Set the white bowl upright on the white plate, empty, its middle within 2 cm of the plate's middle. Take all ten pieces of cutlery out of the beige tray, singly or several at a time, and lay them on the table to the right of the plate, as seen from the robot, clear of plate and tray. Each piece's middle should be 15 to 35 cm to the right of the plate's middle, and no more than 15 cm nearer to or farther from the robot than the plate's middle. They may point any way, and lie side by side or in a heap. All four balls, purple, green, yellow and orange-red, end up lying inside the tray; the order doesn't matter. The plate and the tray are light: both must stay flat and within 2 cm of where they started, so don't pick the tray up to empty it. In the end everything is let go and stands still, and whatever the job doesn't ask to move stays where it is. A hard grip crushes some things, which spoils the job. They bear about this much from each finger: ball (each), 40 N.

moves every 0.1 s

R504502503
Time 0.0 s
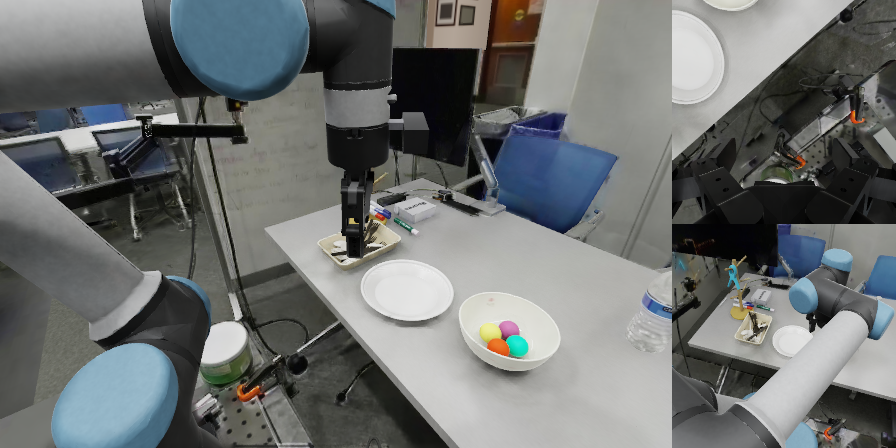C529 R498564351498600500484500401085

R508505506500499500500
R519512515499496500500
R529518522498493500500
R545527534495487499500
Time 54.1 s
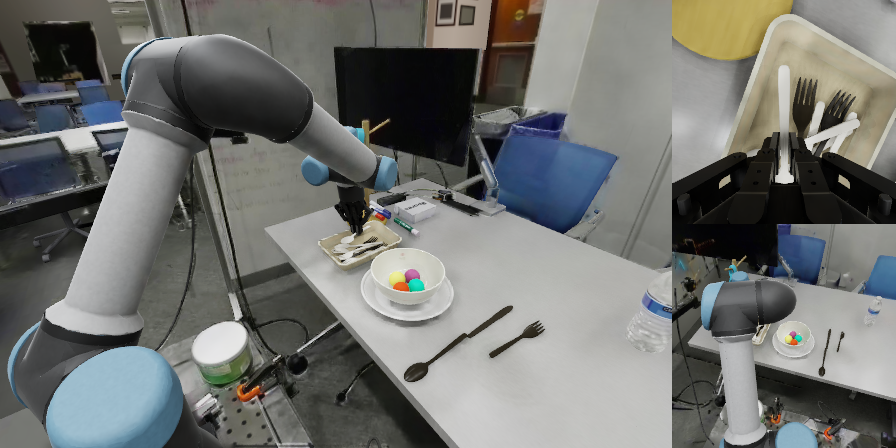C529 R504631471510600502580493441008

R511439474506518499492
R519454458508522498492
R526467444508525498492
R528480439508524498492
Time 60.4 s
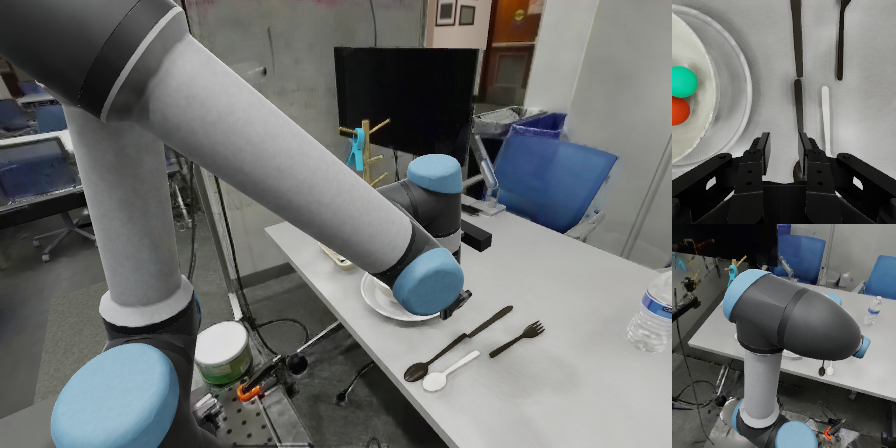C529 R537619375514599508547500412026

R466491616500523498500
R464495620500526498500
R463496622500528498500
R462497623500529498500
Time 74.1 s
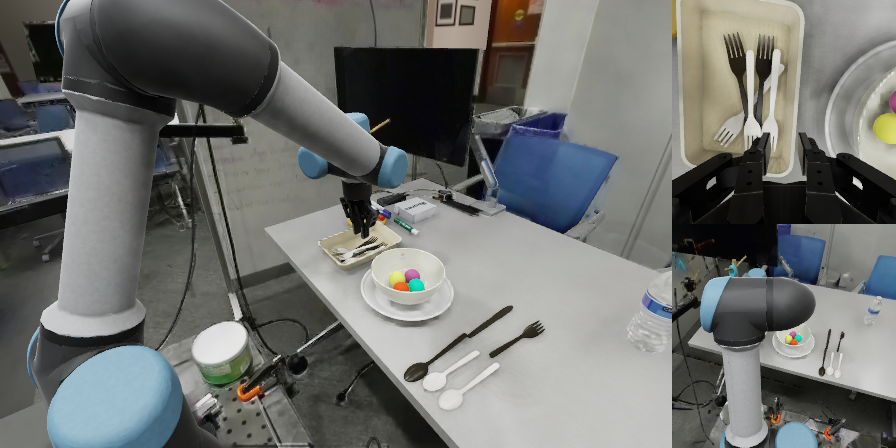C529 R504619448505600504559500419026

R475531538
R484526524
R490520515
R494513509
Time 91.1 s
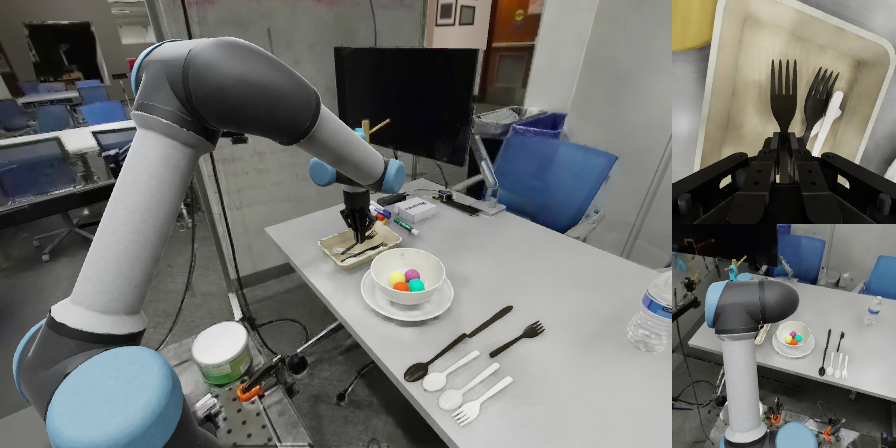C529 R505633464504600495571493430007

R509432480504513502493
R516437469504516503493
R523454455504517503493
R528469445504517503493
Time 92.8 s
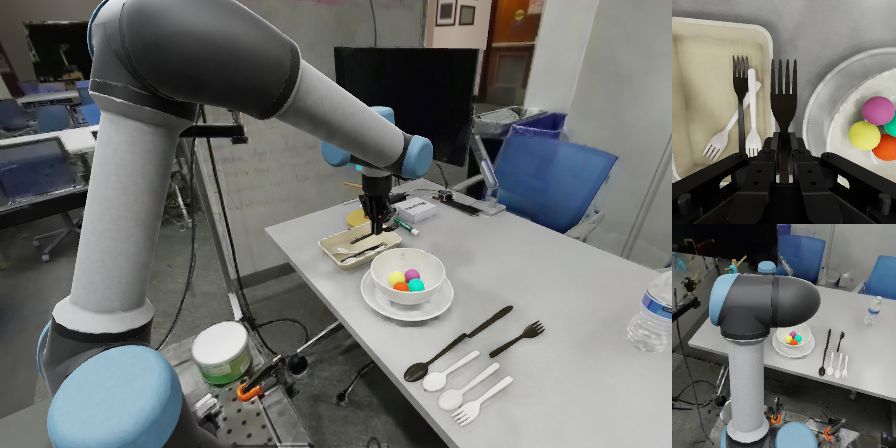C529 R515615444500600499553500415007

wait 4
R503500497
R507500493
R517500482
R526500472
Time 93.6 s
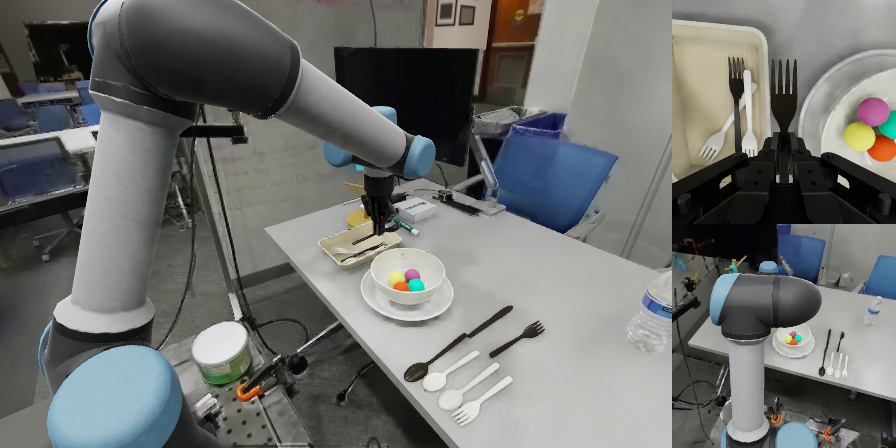C529 R517615442500600499553500415007

R541500456
R553500444
R566500430
R575500421
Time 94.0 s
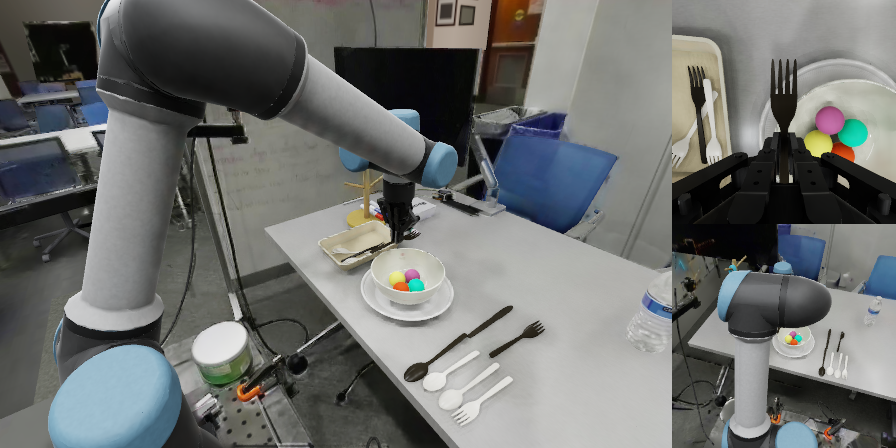C529 R529615430500600499553500415007

R581500414
R584500410
R586500408
R587500407
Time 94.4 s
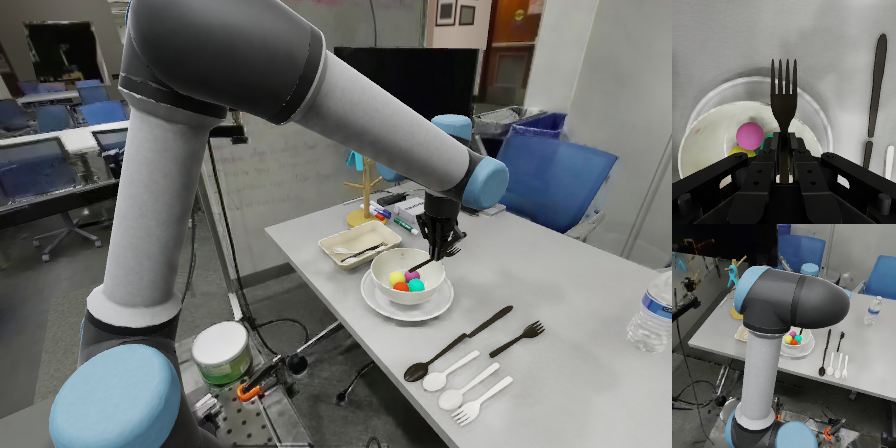C529 R549615409500600500553500415007

R586500407
R586501408
R578505416
R571509423499500501493
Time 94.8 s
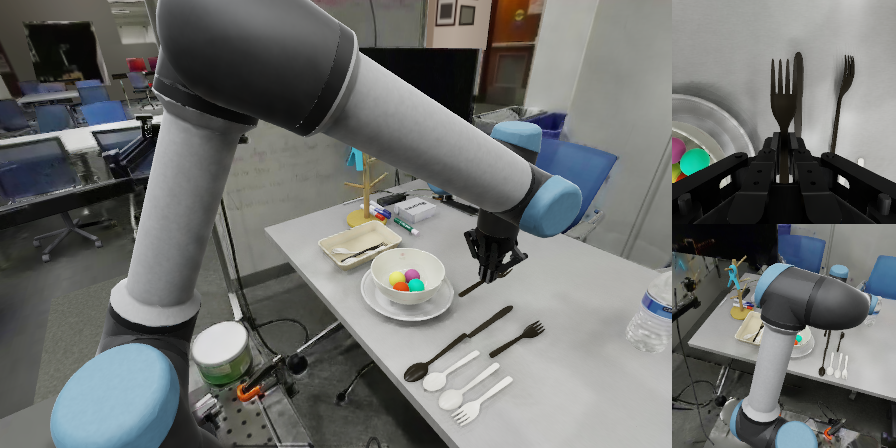C529 R569615387500600500553500415007

R556526439
R543541452
R529555467
R519565478
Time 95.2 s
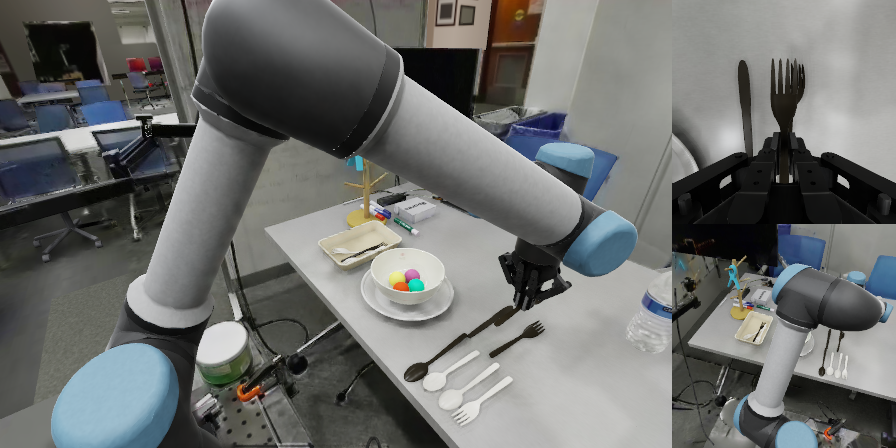C529 R580623374499600499553500415007

R511560487
R506554492
R502540496
R501529498
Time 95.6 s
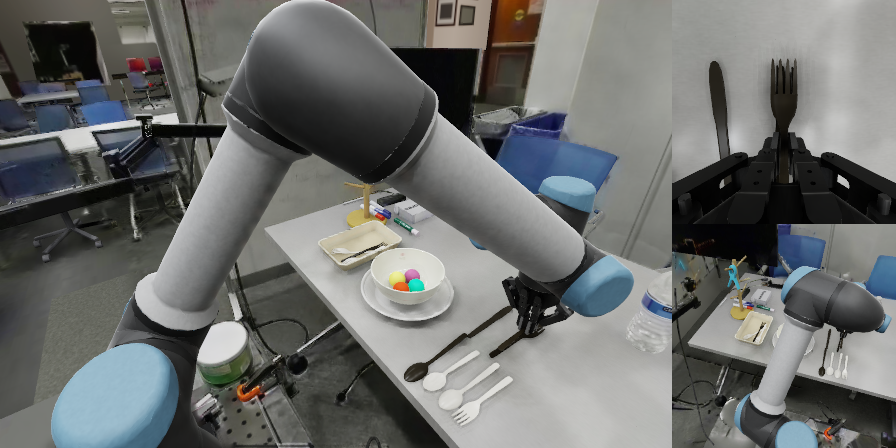C529 R583635372500600499553499415007

R500519499500500501521
R499513499500500501521
R499509499500500501521
R499506499500500501521
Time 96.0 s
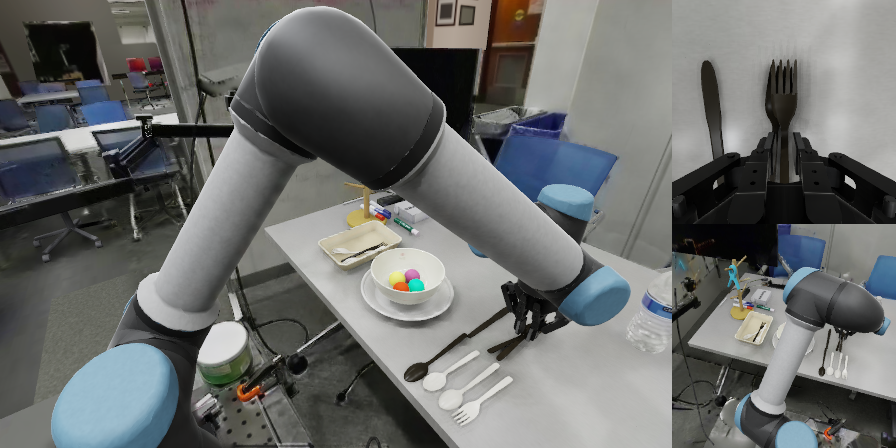C529 R583638372499600499553499415022

R499505500500499501511
R499504500
R499504500
R499503500
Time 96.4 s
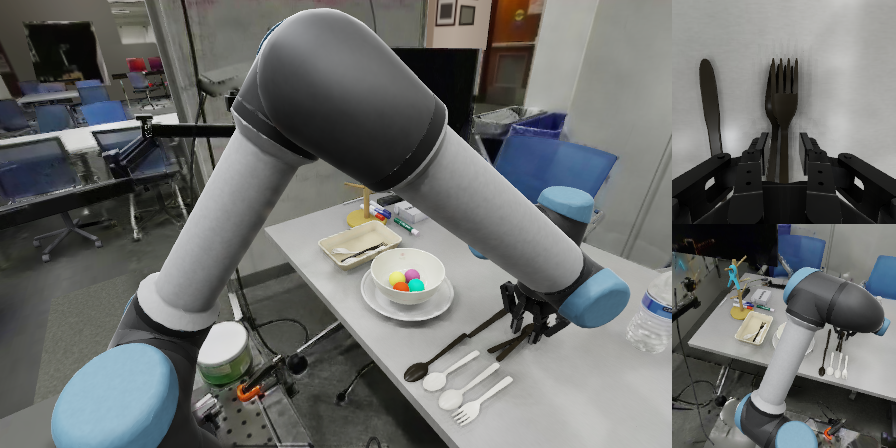C529 R583639372499600499553500415028

hold
hold
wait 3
R500493501
R500488501
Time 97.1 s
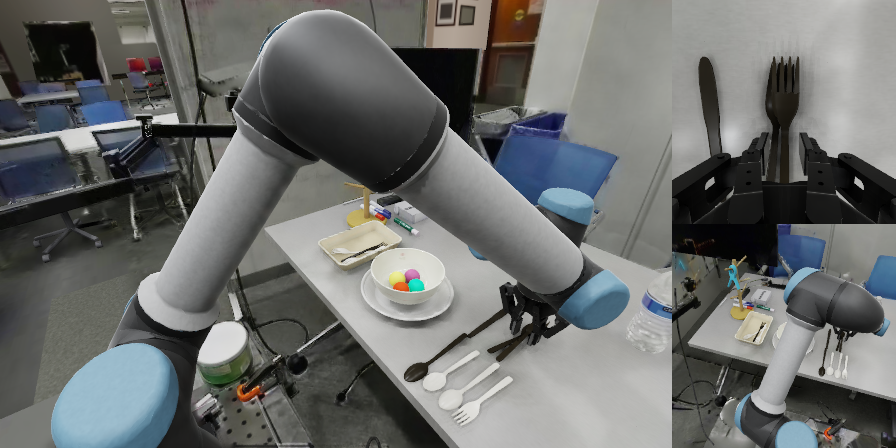C529 R582639372498600499553500415028

R499473502
R499458504
R492444512
R485434520
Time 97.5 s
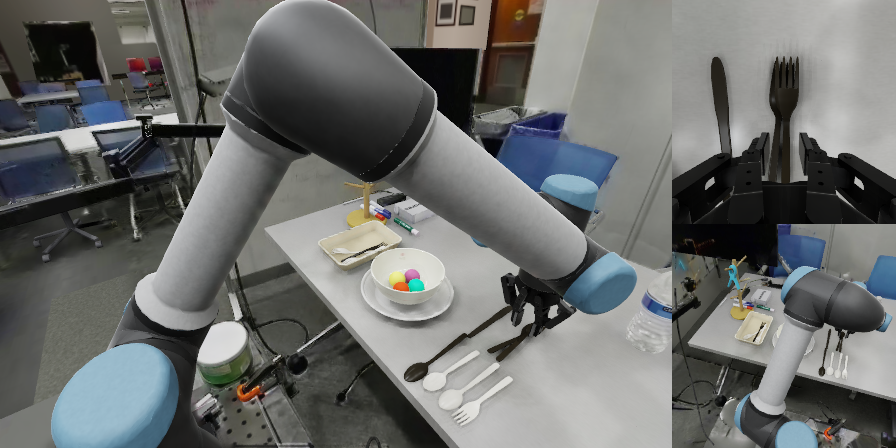C529 R582632372498600499553500415028

R469440536500501499492
R456448549500501498492
R440464565500501497492
R427477577500501497490
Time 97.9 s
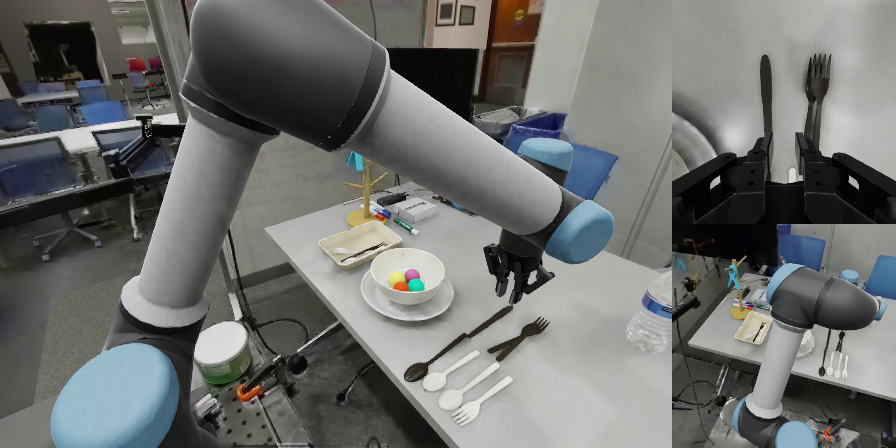C529 R573620383499600499552500415020

R418487585500501496500
R413492590500501496500
R411495592500501495500
R409496593500501495500
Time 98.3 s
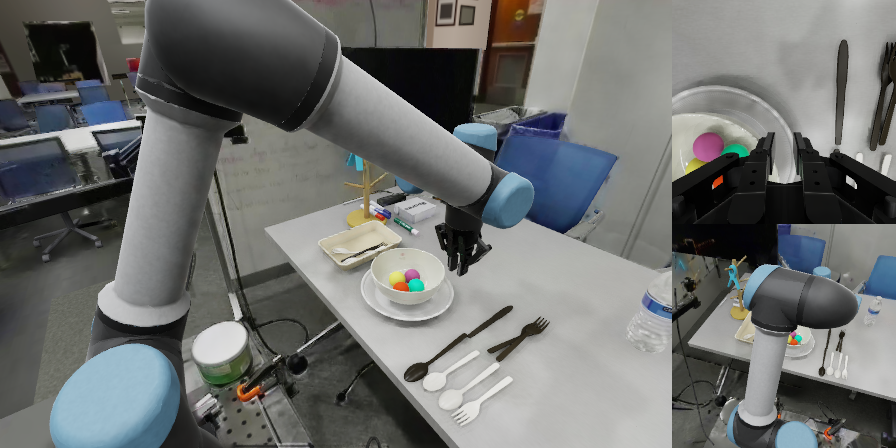C529 R553618404501600499552498414018

R409497593499502495500
R408497593499502495500
R408497593499502495500
R408497593500502495500
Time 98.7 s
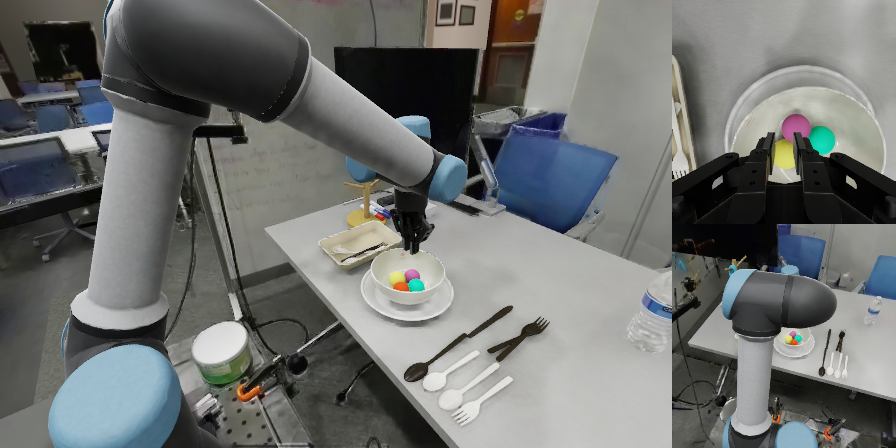C529 R531617426505600498550496413018

R413499589500501496500
R417500585500501496500
R431510573500501497500
R442520562
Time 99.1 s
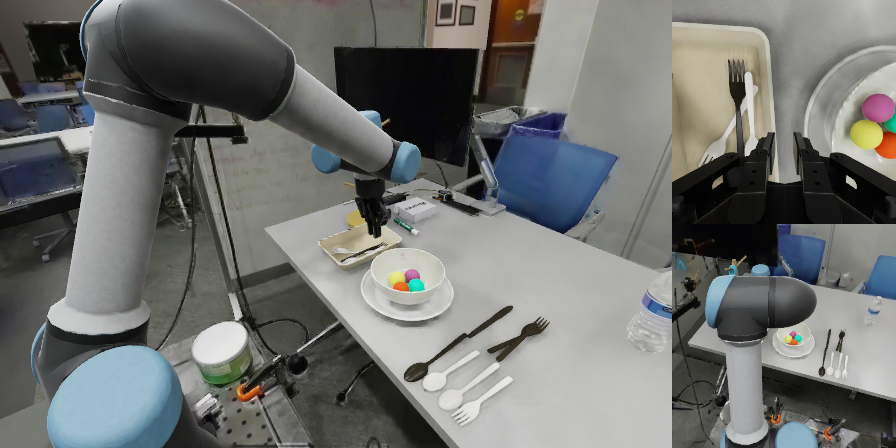C529 R512618447508600497549494413018

R459526546
R472529533
R483524522
R490518514
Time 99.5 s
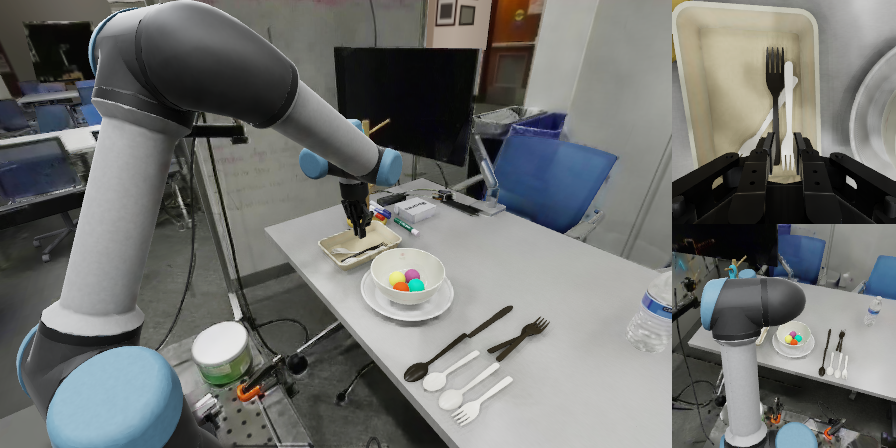C529 R505625455508600497548494413018

R494511509
R497506505
R498503504
R499501503
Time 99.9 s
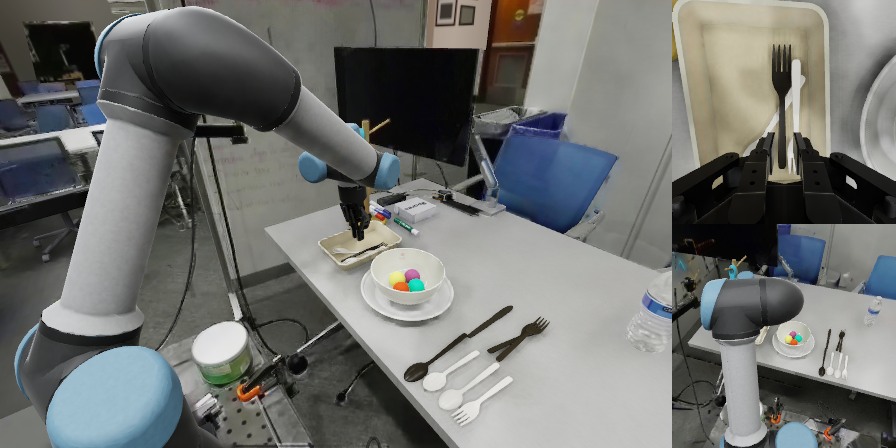C529 R504627457508600497548493413018

R499500502
hold
hold
hold
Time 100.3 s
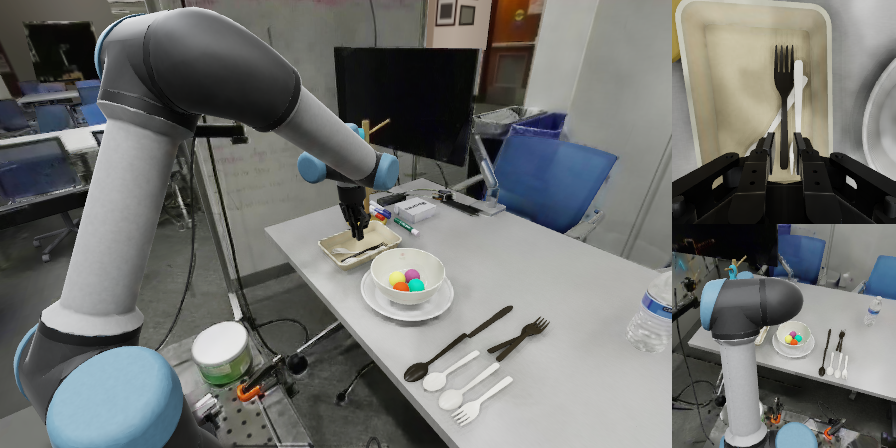C529 R503627457509600497548493413018

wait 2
R504503501
R507507502
R512514503
R516520504
R516522503
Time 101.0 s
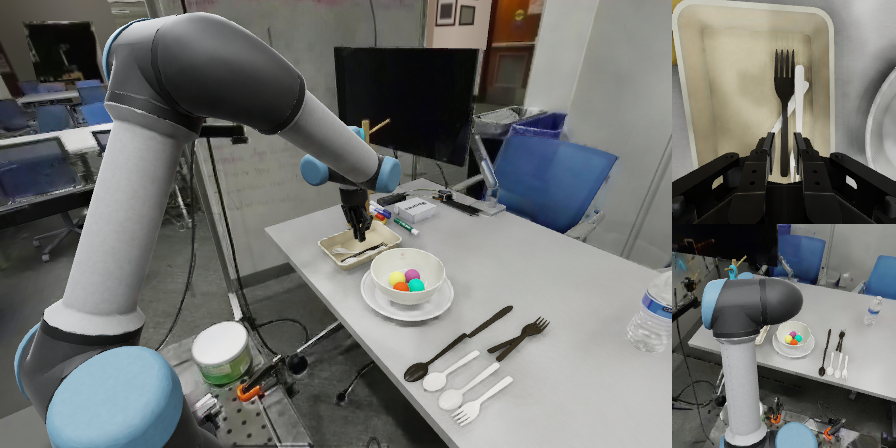C529 R505629458509600498549493413018

R514523503
R510522501
R507522500
R506521499
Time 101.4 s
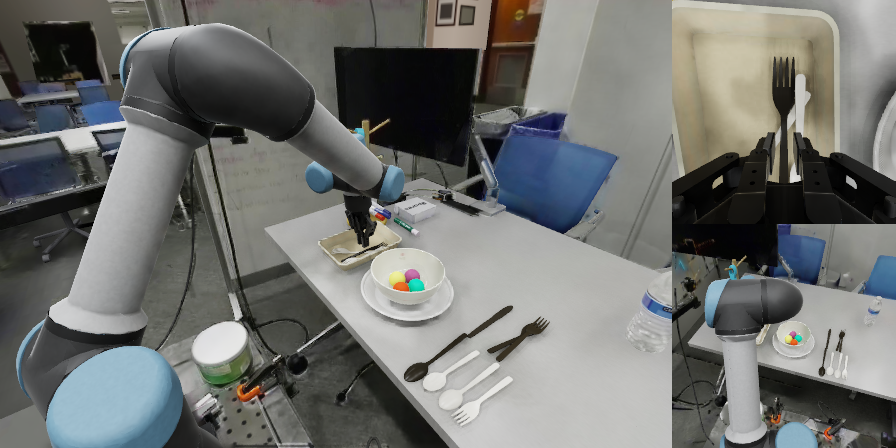C529 R508635459509600498549493413018

R505521499
R503518499
R500516499
R500511499
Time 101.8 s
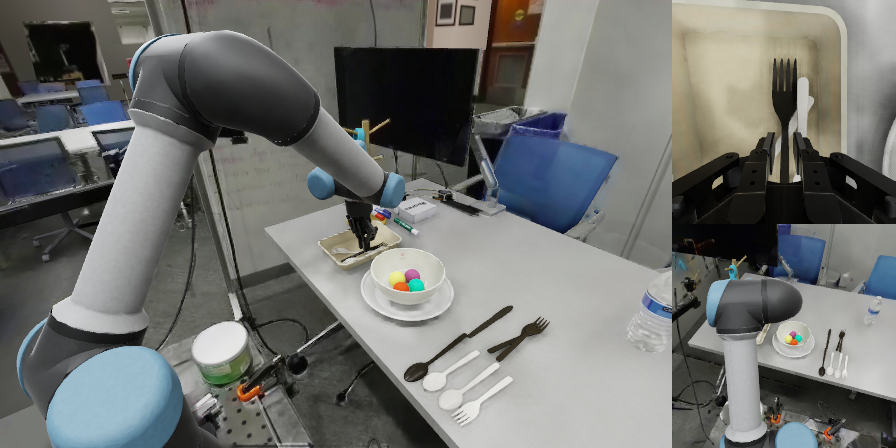C529 R508638459509600498549494413018

R499508498
R500505498
R499504498
R499503498
R499503498
R500503498
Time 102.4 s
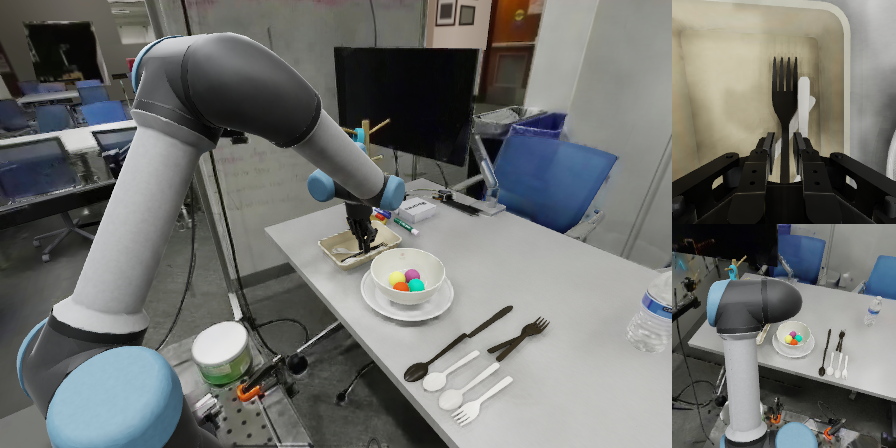C529 R508640459509600498549493413018

R500502499
hold
hold
hold
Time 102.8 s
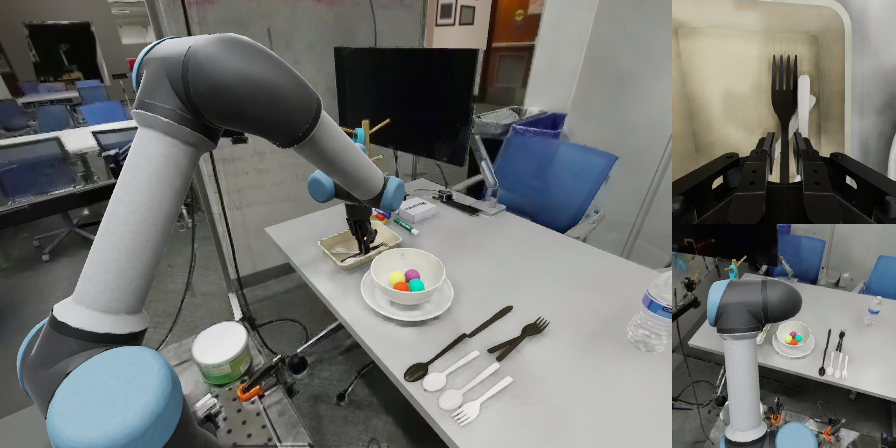C529 R508640459509600497549493413018

hold
hold
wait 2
R500498500
R500498500500500499482
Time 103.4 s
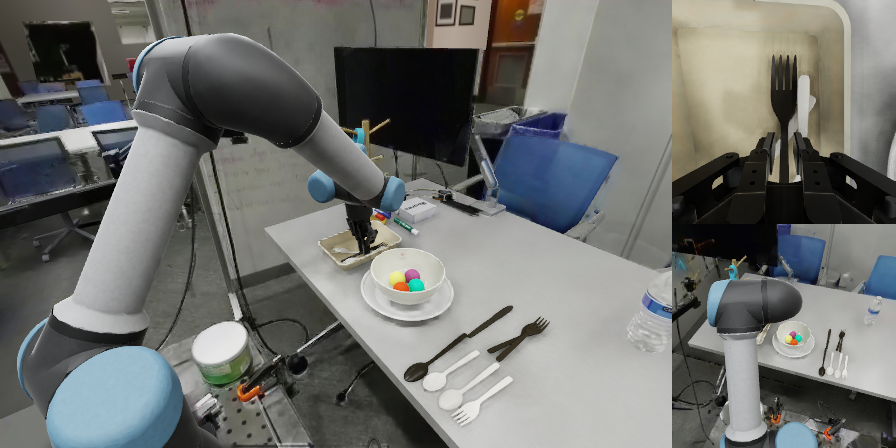C529 R508640459509600497548493413018

R500498500500500499482
R500498500500500499482
hold
R499499500500500500493
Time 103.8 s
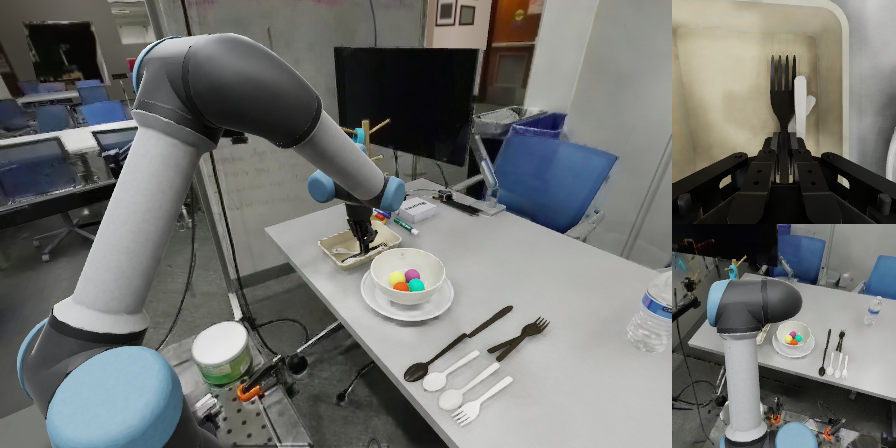C529 R508640459509600497548493413007

R499499501500500500493
R499494501500500500493
R498490501
R499478500
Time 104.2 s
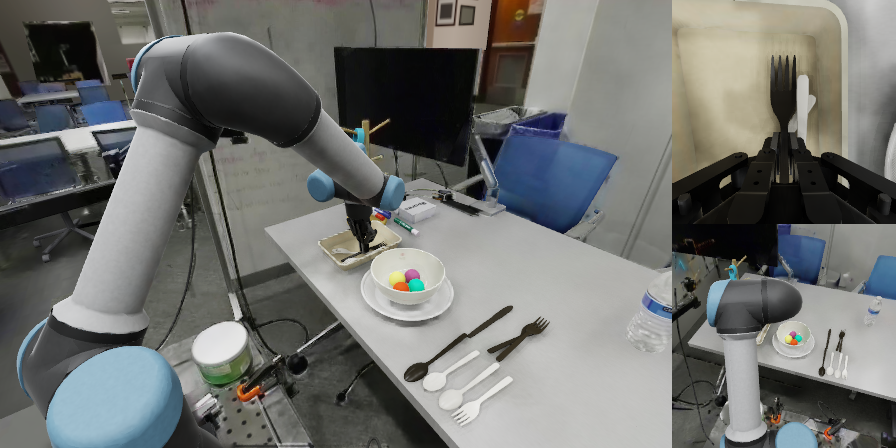C529 R508639459509600497548493413007

R499467500
R500452499501499501493
R501439497502498502493
R506437489503497503493
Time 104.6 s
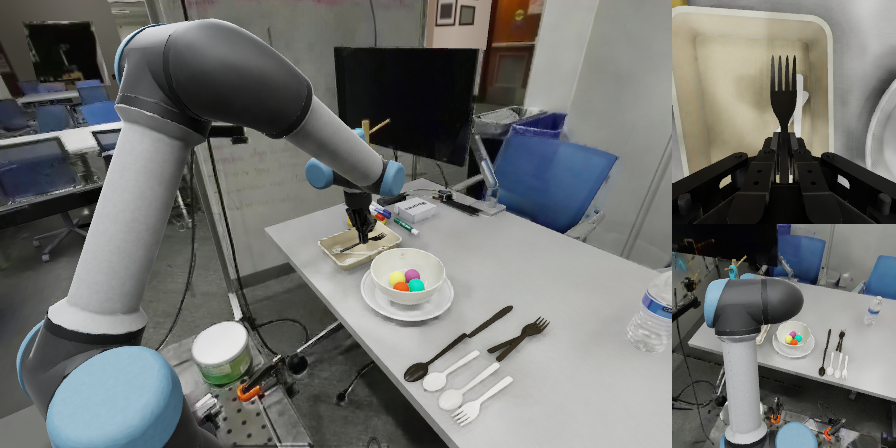C529 R508629458509600498549494413007

R511438481503496504493
R517452470503496505493
R522466461503496505493
R521480461503497504493
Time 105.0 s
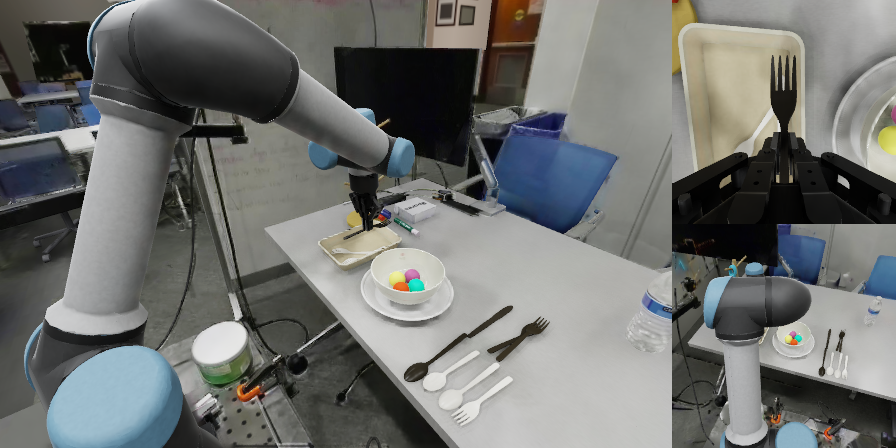C529 R511617452506600500552497415007

R519489465502498503493
R515495473
R511498481
R507499489
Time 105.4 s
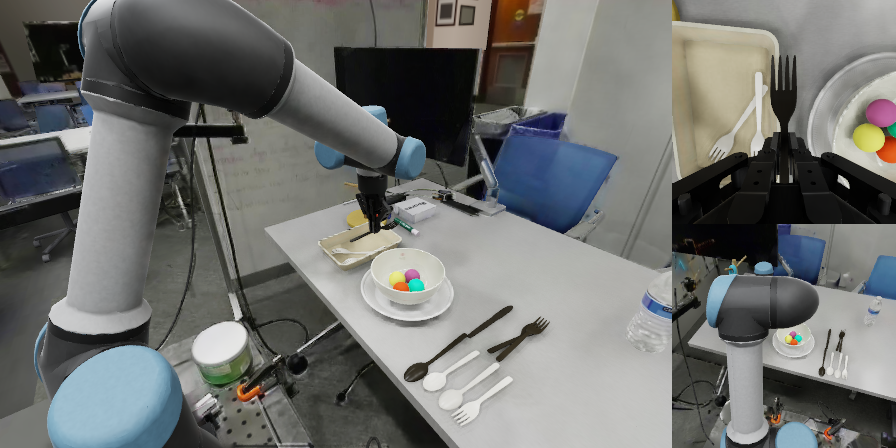C529 R514615445504600502553499415007

R505500493
R503500497
R502500498
R502500499
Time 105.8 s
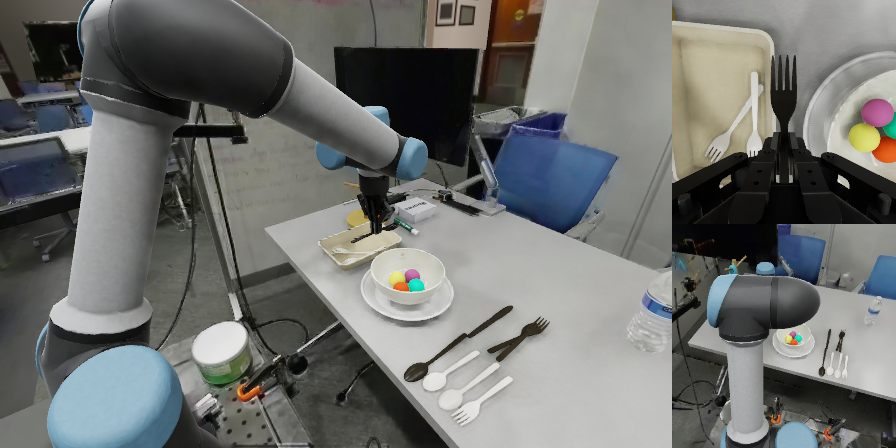C529 R515615444504600502553500415007

hold
hold
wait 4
R503500496
R507500492
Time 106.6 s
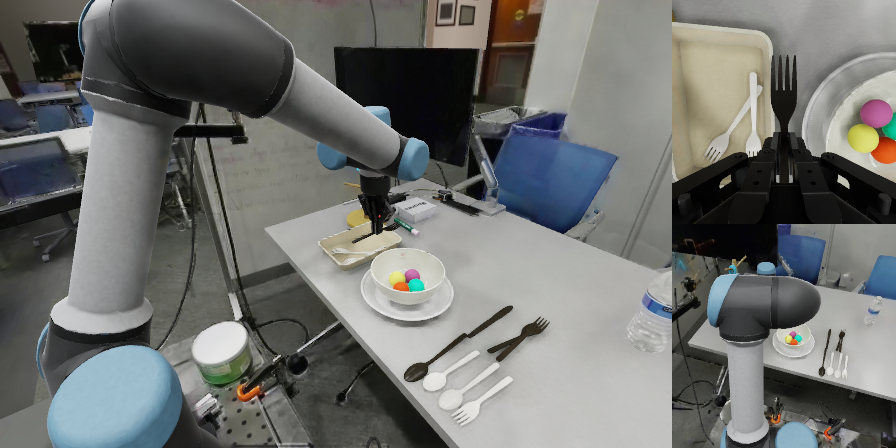C529 R516615444503600502553500415007

R518500480
R528500469
R543500452
R556500438
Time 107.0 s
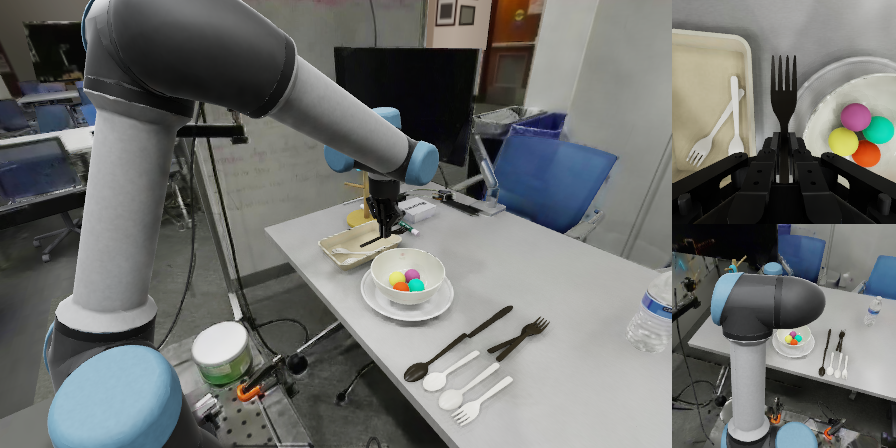C529 R522615437503600502553500415007

R568500424
R577500414
R582500408
R585500404
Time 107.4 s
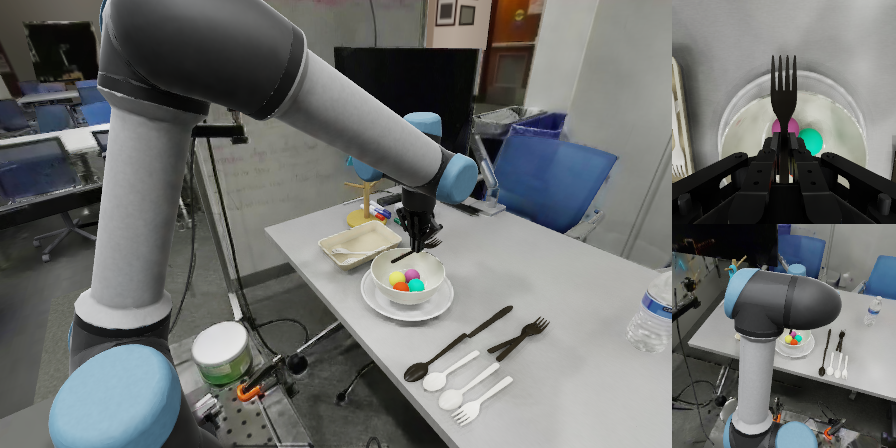C529 R540615418503600502553500415007

R586500402
R587500401500500501493
R587500401
R587501401
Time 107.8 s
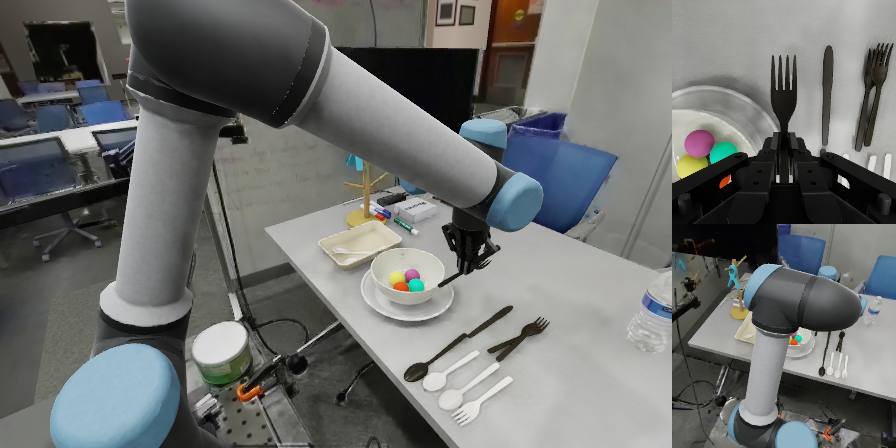C529 R561615394503600502553500415007

R581504408
R575507415
R560523431
R548538445
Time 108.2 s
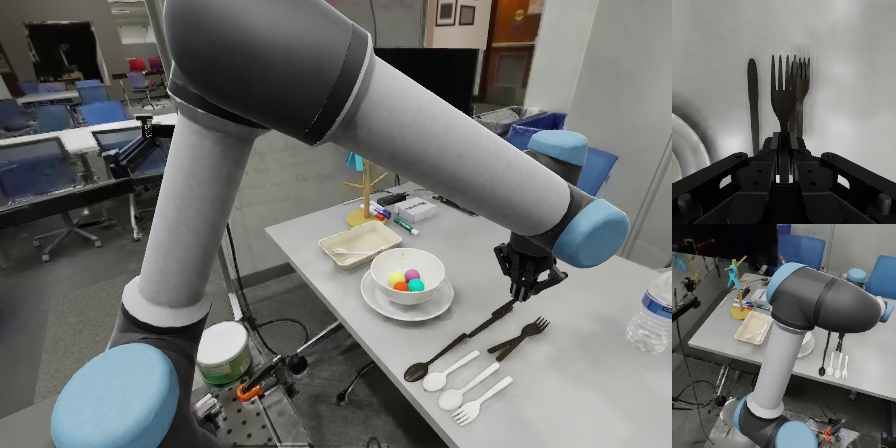C529 R579616373503600502553500415007

R533554461
R521566474
R513563485
R506557491
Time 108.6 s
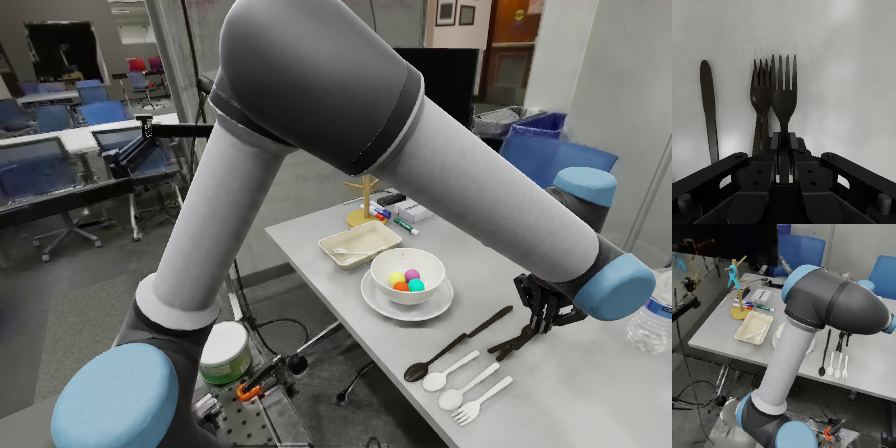C529 R585629366503600502553500415007

R502544495
R500532498
R499521499499500501519
R499513500499500501519
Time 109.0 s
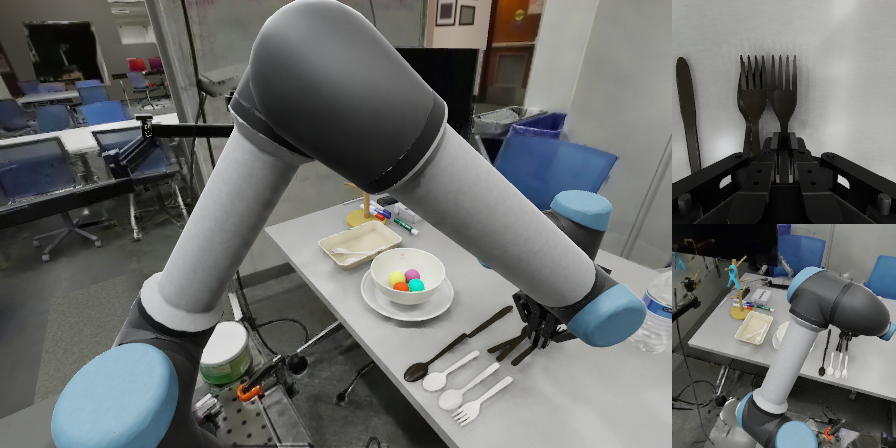C529 R586637365503600502553500415007

R499509500499500501519
R499506500499500501519
R499504500500500501510
R499503501
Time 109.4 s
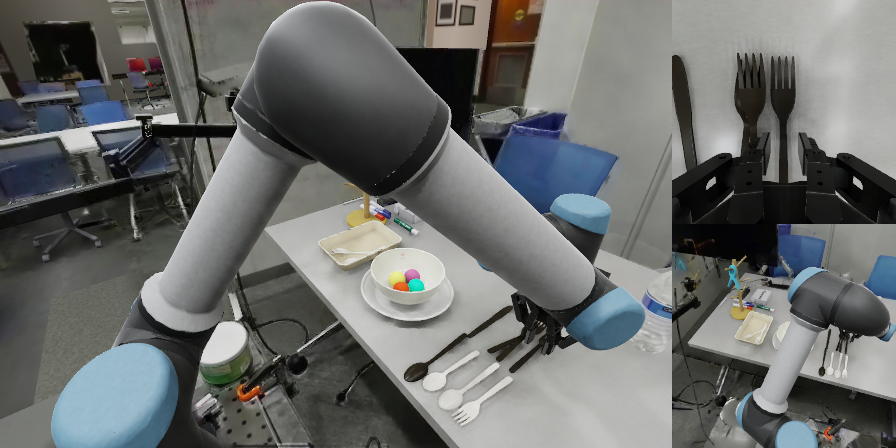C529 R586638365502600502553500415026

R499503501
R499502501
hold
hold
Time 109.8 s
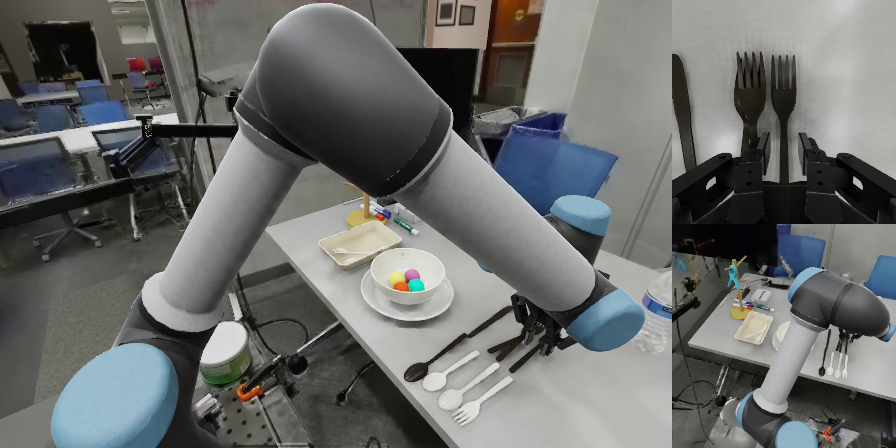C529 R585639365502600502553500415026

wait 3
R500494501
R500489501
R499473502
R498458503
R491444511
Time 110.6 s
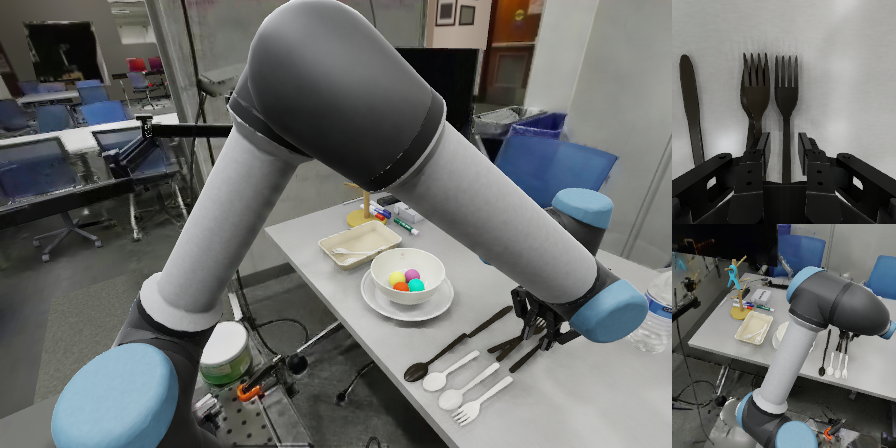C529 R585635366501600502553501415026

R484434519
R468440534500500499487
R455450548500500499487
R439465563499501499487
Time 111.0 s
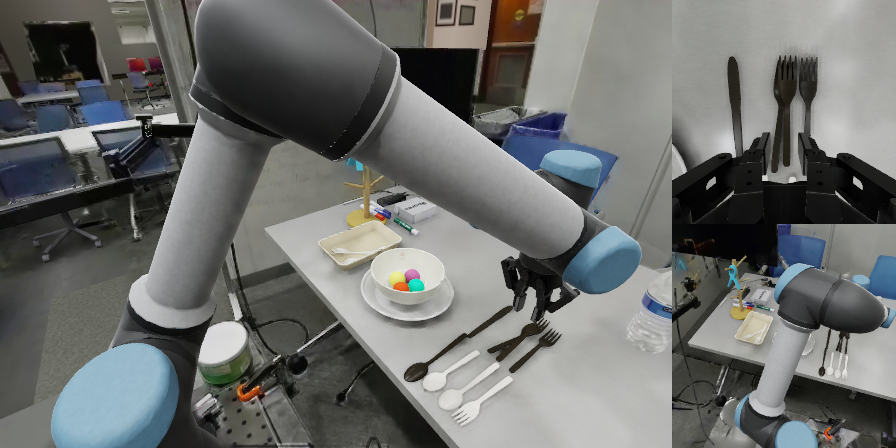C529 R579621373502600502553501415021

R426479575
R417488582
R412493587
R409496589499501501500
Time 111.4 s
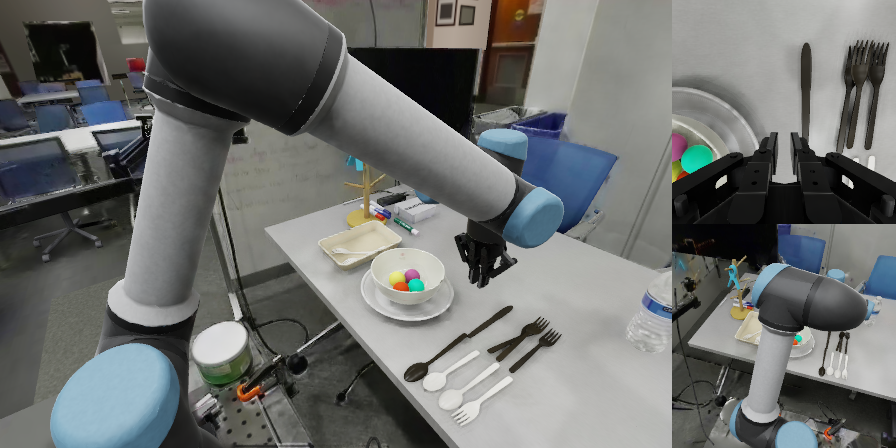C529 R560618393502600501552500415013

R408497590
R407497590
R407498590500501501500
R407498590
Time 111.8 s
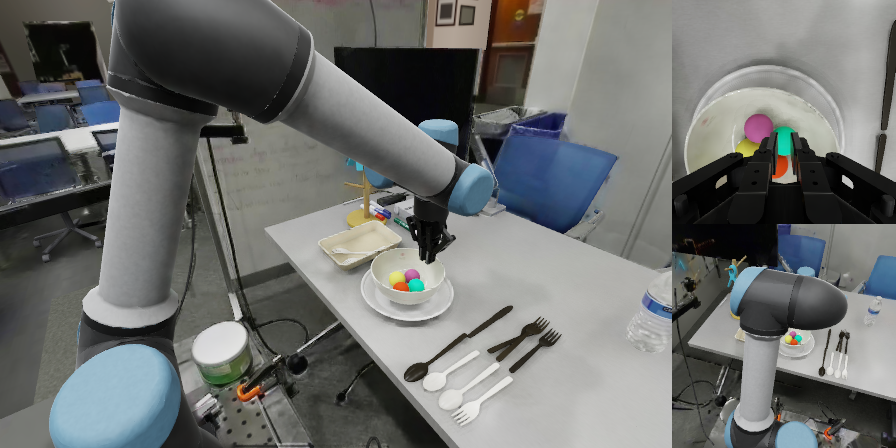C529 R538617415500600501552500414013

R407498590500502500500
R411499586
R416501583
R429511571
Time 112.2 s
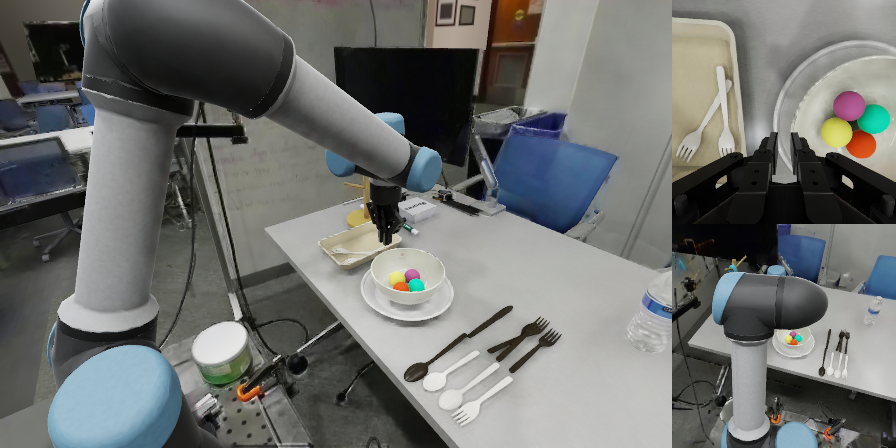C529 R517617436500600501551501414013

R441521560499501500500
R458527544
R472530531
R484525519
